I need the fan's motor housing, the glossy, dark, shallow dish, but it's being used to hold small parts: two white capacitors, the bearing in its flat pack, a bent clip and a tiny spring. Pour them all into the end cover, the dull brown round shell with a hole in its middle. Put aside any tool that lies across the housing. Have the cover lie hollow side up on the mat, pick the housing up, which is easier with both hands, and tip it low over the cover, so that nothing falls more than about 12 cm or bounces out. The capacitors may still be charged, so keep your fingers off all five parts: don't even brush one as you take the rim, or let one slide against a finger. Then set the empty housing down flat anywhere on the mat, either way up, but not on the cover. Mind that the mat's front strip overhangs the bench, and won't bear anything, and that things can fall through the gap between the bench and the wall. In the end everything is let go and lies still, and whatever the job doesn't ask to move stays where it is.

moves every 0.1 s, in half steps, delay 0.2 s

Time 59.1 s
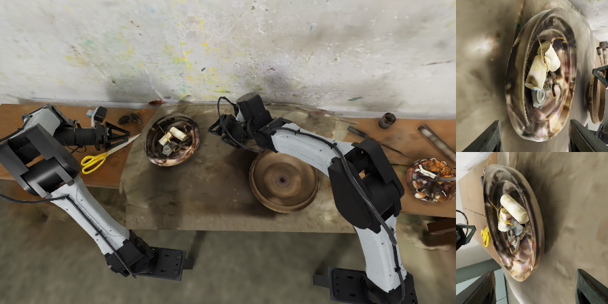C561 R471653351422556529556582492060 L396655354580552529556418491050

R465502493501494510500 L507492507499490484500
R469500495501494508500 L505490508499490484500
R474498498503496508500 L505490506499492486500
R478496500503496508500 L503490506501492488500
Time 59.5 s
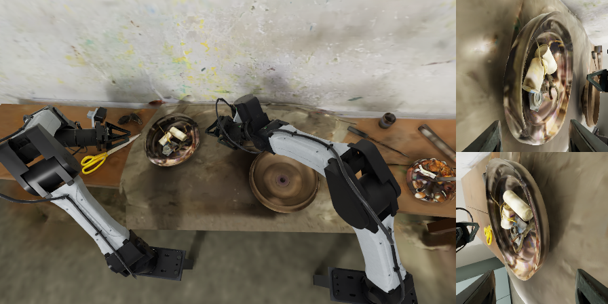C561 R468654350421554528555583492060 L396655354581550531554416493050

R480494502503496508500 L502492504499494490500
R482496502503496506500 L504492504499494490500
R482498502503496506500 L502492504499496492500
R484496501502496504500 L502494502499496494500
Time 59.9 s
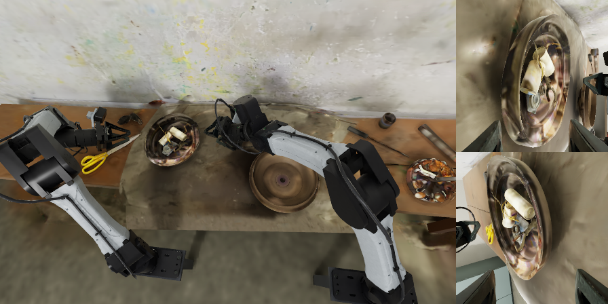C561 R468654350420554527554584492060 L396655355582548532552415494050

R488496499
R494494501
R498496500
hold
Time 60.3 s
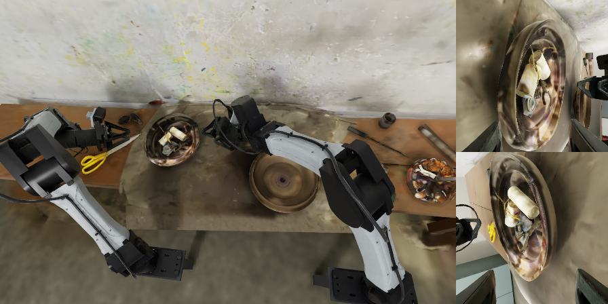C561 R465654350419552526552585493060 L396654355582545534550413495050

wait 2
R498510502 L504508500
R496518502 L504518502
R488536505 L505538506
R482552506 L505554512
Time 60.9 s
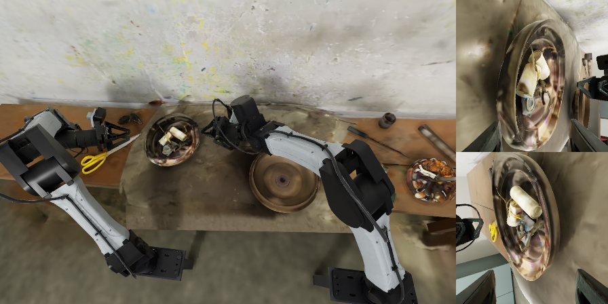C561 R465654350418552526552585494060 L397655355583545534549413496050

R474550506 L512560517
R471542509 L518558520
R469524513 L526542526506502503500
R469512517 L533530529508504503500
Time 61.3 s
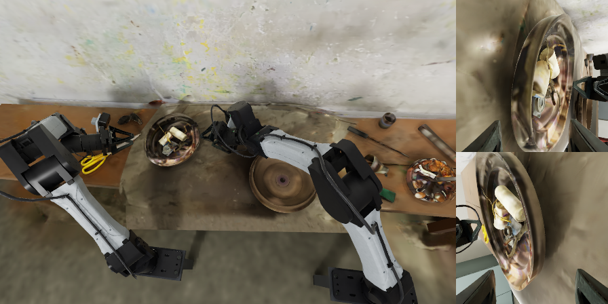C561 R462662350419552525553585493060 L397661354583545534548412499050

R472512519 L537526531506502503500
R473518516 L535524529506502503500
R483520512 L524518524506500503500
R489522509500506496500 L518508524509500505500
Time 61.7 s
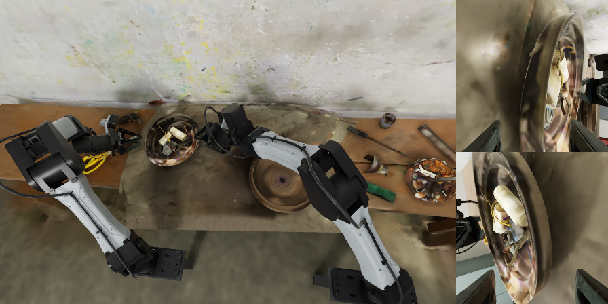C561 R456664352417551524551586495060 L402666356583544533547412499050

R491520509500506496500 L514504523509500505500
R491518511500506496500 L516502523509502505500
R491518509 L518500522511502505500
R495518507498504496500 L516496521511502505500
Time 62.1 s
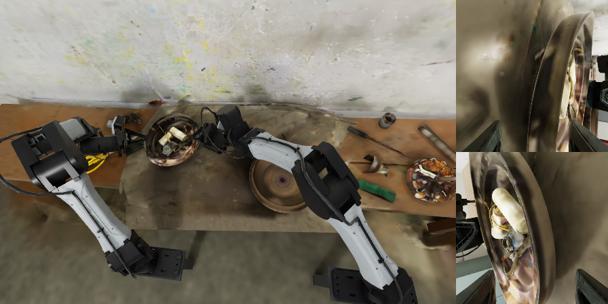C561 R453665353417550525551586495060 L405669358583545533547412500050

R494518505498504496500 L516496519511502505500
R495522507497504494500 L514494521511502507500
R498522504497504494500 L512492521511502507500
R502520502495504494500 L510488519511502507500
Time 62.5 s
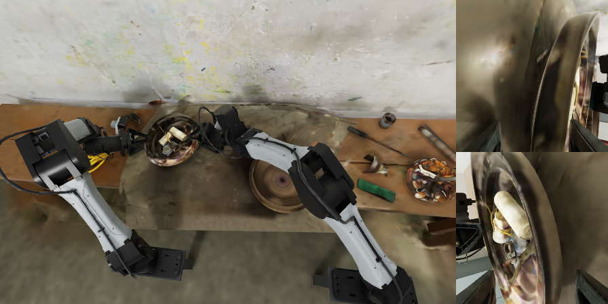C561 R451666354417549525550587496060 L407671358583545533547412500050

R506520499495504494500 L505488516511502507500
R506518499495504494500 L503488514511504509500
R508518499495504494500 L503488514511504509500
R508518499495504494500 L503488512511504509500
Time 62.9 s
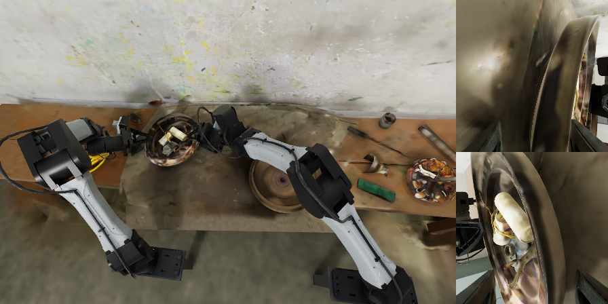C561 R450666354417549525550587496059 L408671359584543533546411501050

R506518499495504494500 L501488512511504509500
R506516499497504494500 L499490506507502507500
R504512500 L496494502505502506500
R502506498
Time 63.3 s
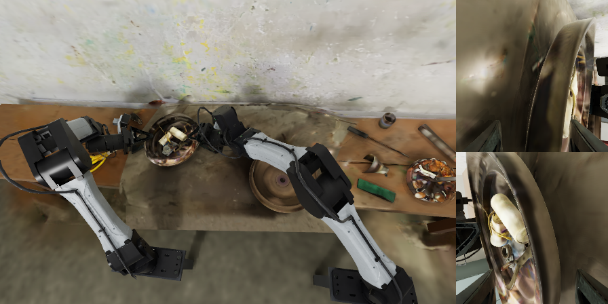C561 R451667354418550526551586495059 L409670361583544534548412497050

hold
hold
hold
hold
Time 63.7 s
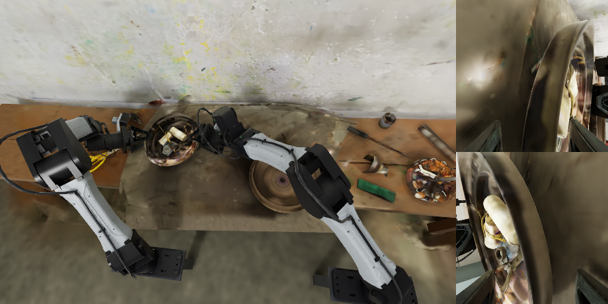C561 R451668354419552527552585494059 L409670361582545534549413496050

R500500500500498500460 L500500500498500498460
R500500500500498500460 L500500500498500498460
R502500500500498500460 L500500500498500498468
R500500500500500500480 L498502500496498500480
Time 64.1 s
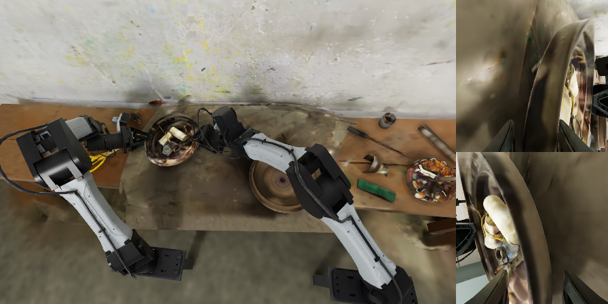C561 R451668354419552527552585494031 L409670361583545534550413495026

R500500500500500500484 L498502500496498500480
R500500500500500500484 L498502500496498498480
R500500500500500500484 L498504500
R500492500 L498496500
R500486500 L500488500
R500470500 L500474500
R500456500 L500458500
R500440500 L500444500
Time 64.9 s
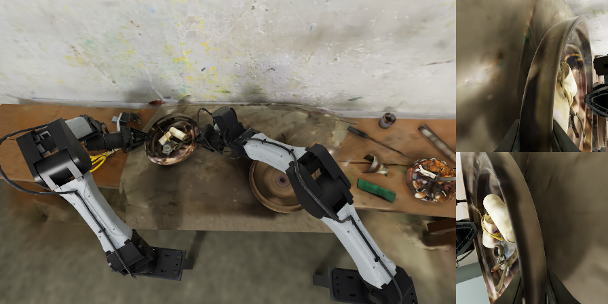C561 R451668354419552527552585493017 L409670361583545534550413494021

R500426502 L500430502
R500420504506498499490 L500424504
R501416506512498501490 L501418506508498497490
R501418510514498501490 L501420510512498497490
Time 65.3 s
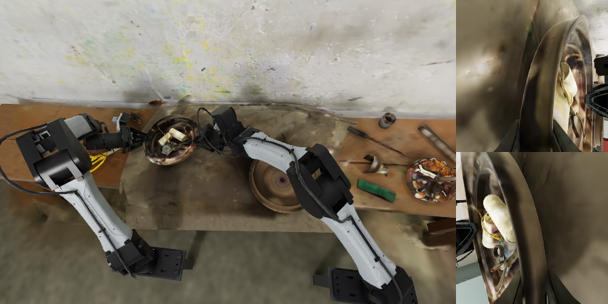C561 R451668353419553524552585488017 L409669360582548531550413500021

R501420510516498503490 L503422512516500499490
R501422512518500500490 L503424512516500497490
R501422512520500502490 L503426514518500496490
R501424512520500502490 L501426514518498496490
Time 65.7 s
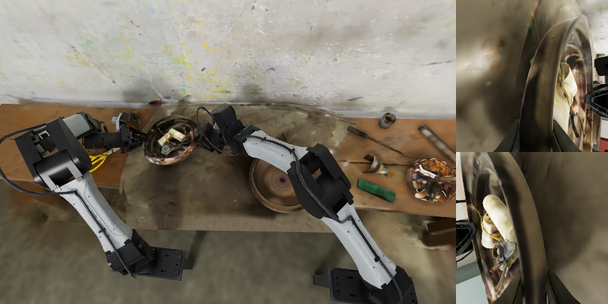C561 R451667352419554522552584486017 L409668359582549530550414502021

R503424512520498500490 L503426514518498496490
R503428512520498500490 L501432514518498496490
R501444512518500500490 L501446514516498497490
R501468510514500501490 L501472512512498495490
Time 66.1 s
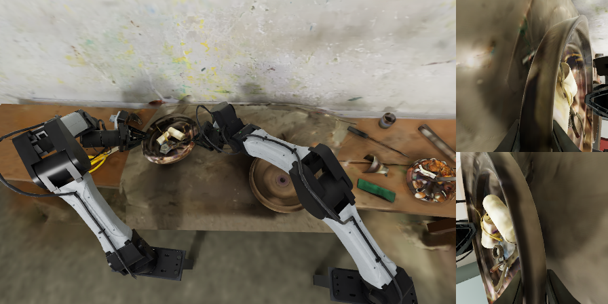C561 R451663353419554523552584487017 L409664359582549530551414501021

R501490506506498499490 L501496506506500495490
L502508504
L502510502
R498506500 L500510502
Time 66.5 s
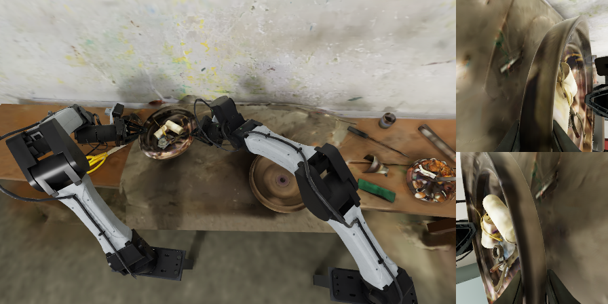C561 R451657354419552526552585493017 L409658361582546533551414495021

R498506500 L500512500
R498506500 L500512502
R496506498 L500512500
R496506496 L500512500
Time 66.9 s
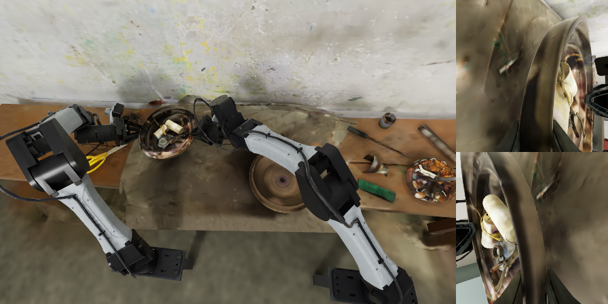C561 R451657354419552527553585493017 L409658361582546534550414495021

R496506498 L500510500
R496506498 L500506500
R494504499 L498504500
R494502499
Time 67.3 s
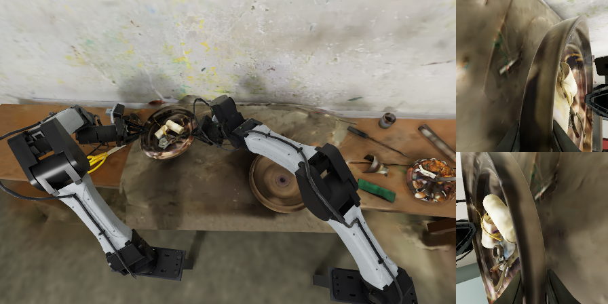C561 R451657354420553527554584493017 L409658361583545533549413495021

R494502499
R496500500
hold
hold
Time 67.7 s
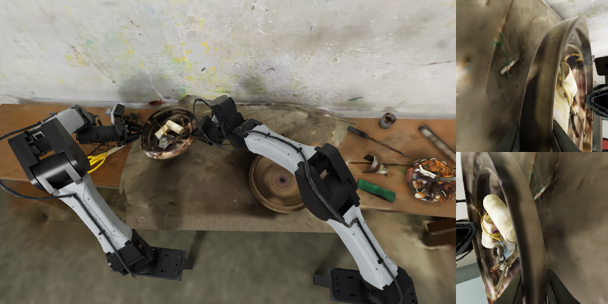C561 R451657354420553527554584493017 L409659361583545533549413495021

R496500496
R496500496
hold
hold
hold
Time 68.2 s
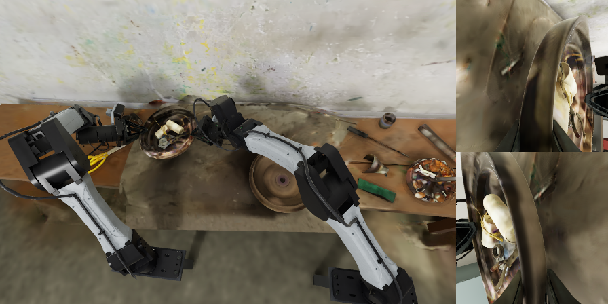C561 R451658354419553526553584494017 L409659361583545533550413495021

hold
R508500497 L510496495
R518500494 L520492494
R539490490 L543480488
R560474480500500502490 L563466484
R578448479 L581438485504498498490
R585424480508500499490 L589414490510500499490
R571424487512500499490 L574414495514498499490
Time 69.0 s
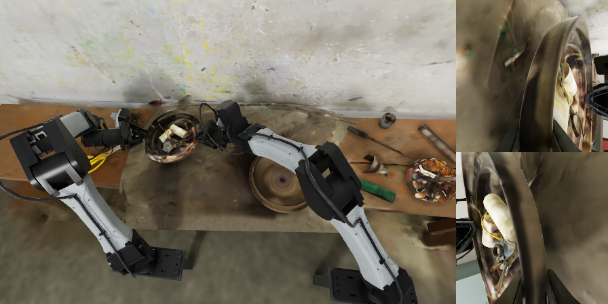C561 R456661352418552524552585491017 L414662359582547531550414498021

R571432485512500499490 L574424495516500497490
R577442483512500497490 L580436493516500497490
R573454481510500495490 L574448493514500495490
R576456479512498497490 L580450495518502494490
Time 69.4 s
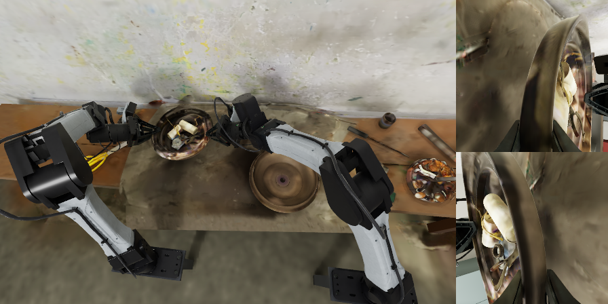C561 R467653350417550524550586493017 L425653356581548532552415497021

R582458478514496497490 L586450496520502496490
R576466477512496497490 L578458495520502496490
R578470475514496497490 L582460496524504496490
R582474474516496497490 L586462500528504497490
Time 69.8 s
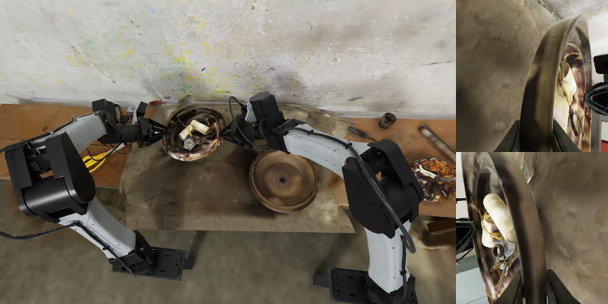C561 R478650347417550524550586494017 L436649353582548532551414497021

R576478475516496497490 L580466501528504497490
R578478475516494499490 L585462504530504499490
R580476477520494498490 L585458508536504499490
R574476475520494498490 L577458509536504499490
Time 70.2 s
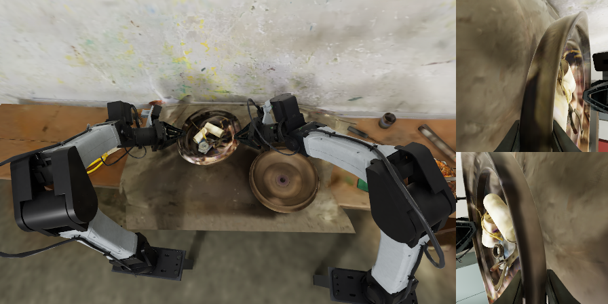C561 R490649344417550523551586495017 L448649349582547531551414497021

R576474471520492498490 L581456509540504498490
R578474473520492498490 L585454512542504500490
R572474471520492498490 L578454513544502500490
R575474469518490498490 L581452513544502500490
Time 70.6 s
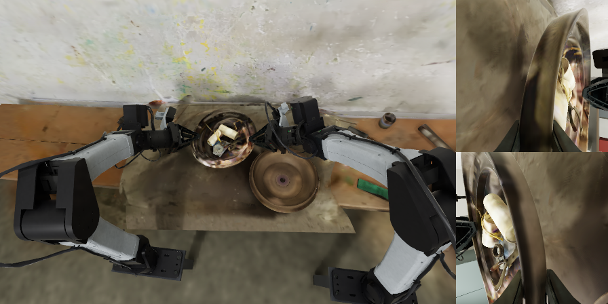C561 R502650341417550524551586498017 L460650346583547531550414495021

R577476467518490498490 L585452512546502500490
R569476466518490500490 L578450515546502498490
R573476463516490501490 L582450515548500498490
R575476461516490501490 L584448514548500496490
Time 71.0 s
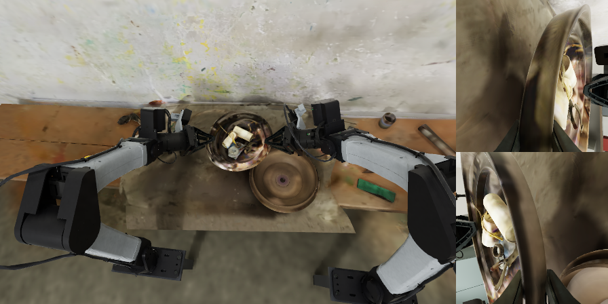C561 R515650338416549525551586502017 L473650343583547530551415492021

R567476464514490501490 L576446517548498496490
R571474461512490501490 L580444517546498496490
R567476464512490499490 L576446517546496494490
R565478462510490499490 L574448519544496494490
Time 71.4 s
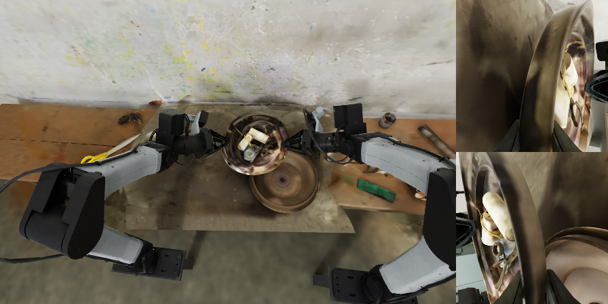C561 R527650336416548525551586506017 L484650340583547530552416487021

R545480466508492499490 L555450525541494492490
R537480468506494499490 L547452528539494490490
R534480473504496500490 L543450532539494490490
R534480475504496500490 L543450534539494490490
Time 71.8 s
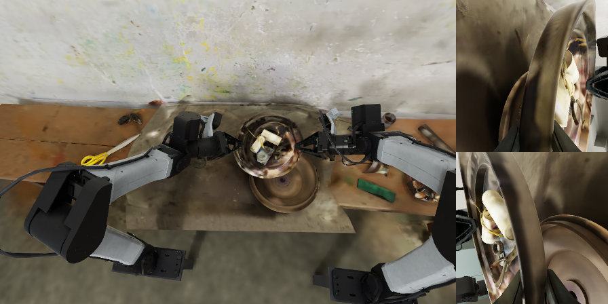C561 R536650333415547525550586509017 L494649337583547530553417484021

R532478477506496499490 L541448536539494490490
R526474480506496499490 L536446539539494490490
R523472484506498499490 L532444541541492490490
R521472486506498499490 L530444541539492490490
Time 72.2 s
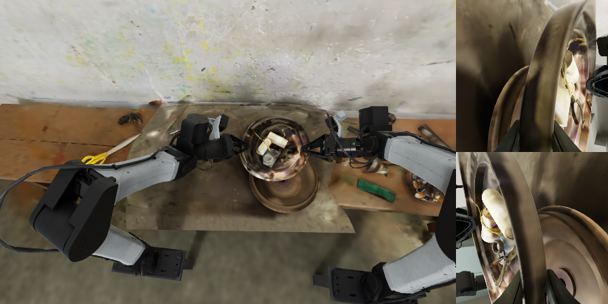C561 R541651331415547524550586510017 L498650335583548529553417484021

R521472488506498499490 L530442543539490488490
R523470488506498499490 L532442545539490488490
R517472490 L526444546539490488490
R511472491 L520444546539490488490
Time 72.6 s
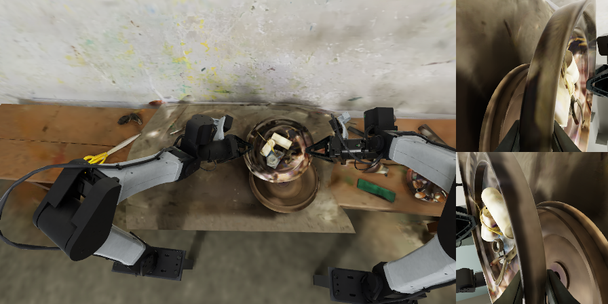C561 R543651330415547524550586510017 L501650334583548529553417483021

R505474491 L514446545537490489490
R503474492 L512446545537490491490
R503476492 L512446545537490491490
R503476492 L512446545537490491490
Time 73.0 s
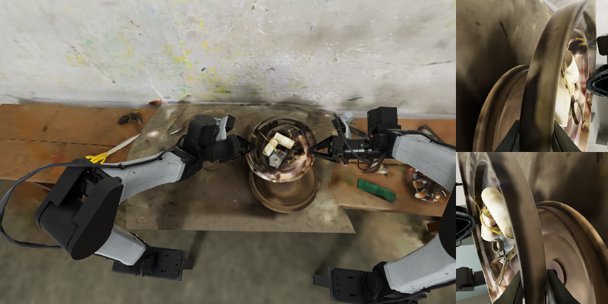C561 R545650330415547524550586511017 L503650334583547529553417482021

R501476492 L512446545537490491490
R499480490 L510450545535490491490
R497486490 L508454541531492491490
R495494490494500503490 L503460538525490492490
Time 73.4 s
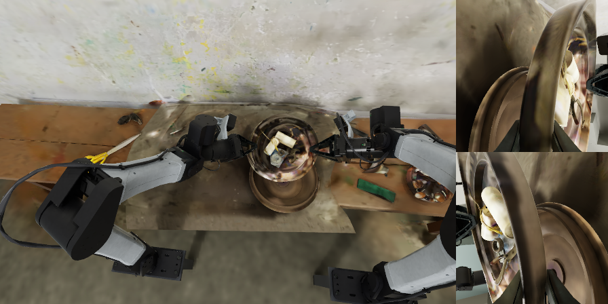C561 R546649330415547525551585514017 L504648335584545530552417479021

R493500491490500505490 L501466534521490492490
R491504489488500505490 L501470530519490492490
R491504489488500505490 L501472530517490492490
R491504489488500505490 L501472528515492493490
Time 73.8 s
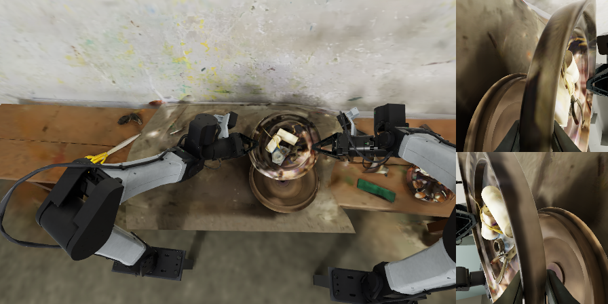C561 R547647330416547527552584517017 L505647336585543532551418474021

R491504487488500505490 L500472526515492493490
R491504487486500505490 L500472524515492493490
R491504487486500505490 L500472524514492495490
R491506491490500505490 L499470528518492494490
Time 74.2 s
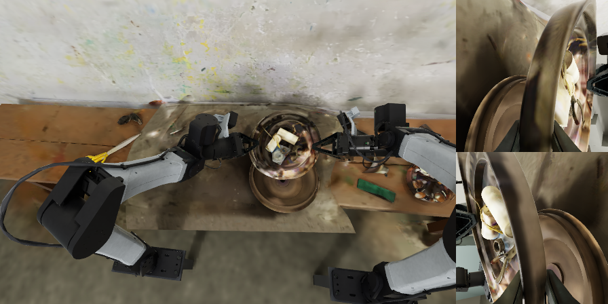C561 R547647331416547527552583518017 L505647336585542532551418474021

R489506495494500505490 L499470530520492494490
R490506505503500506490 L500466540530492493490
R489506515511500505490 L498464548536492495490
R488506523521500506490 L497458556546494494490
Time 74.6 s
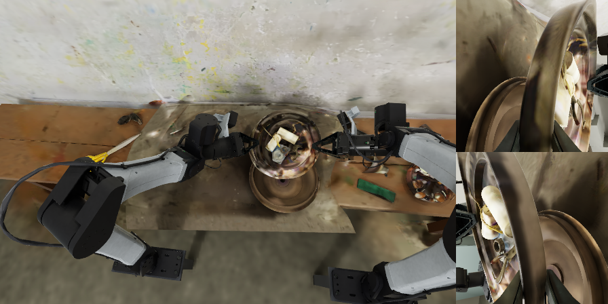C561 R547646331416546528552583519017 L505646337585542533551419472021

R488506527525500508490 L497456558550494495490
R487502531529498507490 L496448561554494495490
R487496535533498509490 L496438561558494495490
R485494537535496509490 L495432559560494495490
